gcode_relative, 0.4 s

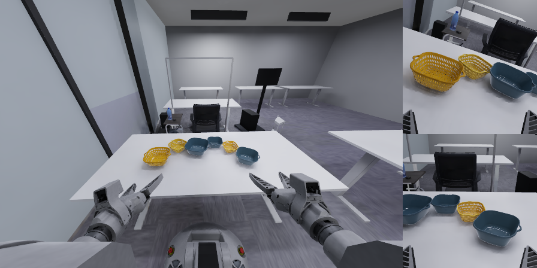R 221 -254 289, 94 2 -35, 2 -100 2, 119. L 211 265 264, 92 1 -39, 14 -94 30, 119. Base. Head 0 30. Camera -115 25 695, 86 0 -50, 0 -100 -1

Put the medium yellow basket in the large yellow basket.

T2 G91 G1 X0.0 Y0.0 Z0.0 A0.0 B0.0 C0.0 S118.8
M100 (base) 20.0 0.0 0.0
